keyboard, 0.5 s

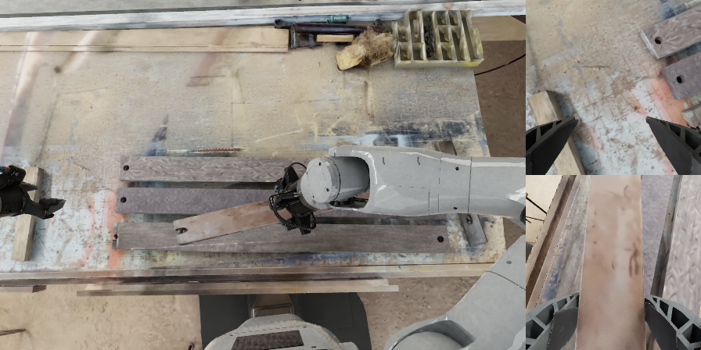R 24 803 112, -39 91 -9, -22 0 97, 59. L -554 795 148, 10 95 28, 90 3 -43, 78. Camera 911, -3 97 24, 100 3 0

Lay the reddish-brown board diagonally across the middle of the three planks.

R> f1 x20
